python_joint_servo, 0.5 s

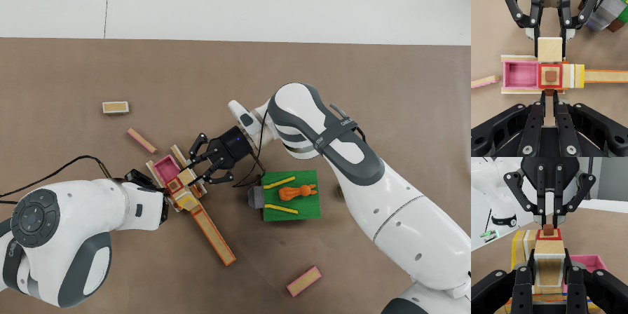R joints 7 50 21 -78 66 93 -122, 511 97 145, -57 82 -8, 82 57 -4, 32. L joints -27 -10 -1 -135 -15 137 39, 470 156 148, 11 -25 -96, -82 -58 6, 13. Camera 452 1 864, 15 -2 -99, 0 -100 2
right.servo_j([0.121, 0.864, 0.374, -1.361, 1.145, 1.619, -2.132])
right.gripper.move(0.032)
left.servo_j([-0.477, -0.175, -0.024, -2.355, -0.267, 2.395, 0.685])
left.gripper.move(0.013)

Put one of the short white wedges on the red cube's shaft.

right.servo_j([0.122, 0.868, 0.368, -1.365, 1.146, 1.617, -2.139])
right.gripper.move(0.000)
left.servo_j([-0.469, -0.206, -0.021, -2.343, -0.258, 2.352, 0.683])
left.gripper.move(0.029)
